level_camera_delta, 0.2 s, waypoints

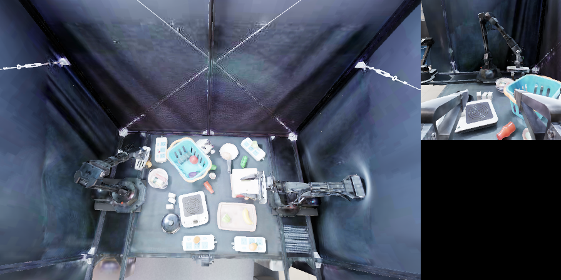R 177 968 225, -100 2 4, 4 3 100, 62. L -374 1241 430, 0 100 0, -21 0 -98, 36. Camera 1253, 2 90 44, 100 -2 0

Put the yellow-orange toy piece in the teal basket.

R500500500 L500450500500500500495
